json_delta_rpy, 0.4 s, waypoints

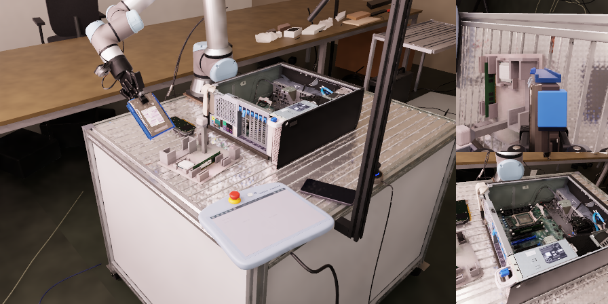R 196 -445 162, 69 13 -72, -71 -12 -70, 25. Camera 1422 -1109 746, -65 57 -50, 66 76 0

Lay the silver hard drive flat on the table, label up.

{"arm": {"position": {"x": -32.8, "y": -5.3, "z": -75.9}, "rotation": {"roll": 2.4, "pitch": -14.7, "yaw": -1.1}, "grip": 0.00}}
